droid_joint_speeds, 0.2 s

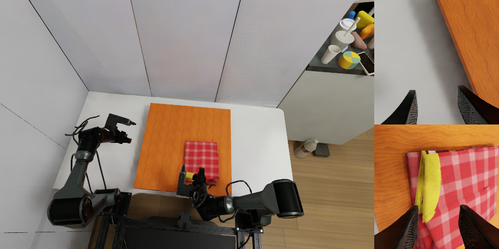R joints 95 85 -42 -49 57 39, 109 -51 168, 58 14 -81, 82 -9 57, 39. L joints 8 64 -45 -15 47 31, 272 312 214, 46 -12 -88, -24 -97 0, 40. Camera -104 -17 1090, 47 3 -88, 10 -99 2

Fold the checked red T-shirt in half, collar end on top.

[-0.55, -0.96, -0.01, 0.90, 0.13, -1.09, 0.60, 0.00, 0.00, 0.00, 0.00, 0.00, 0.00, 0.59]
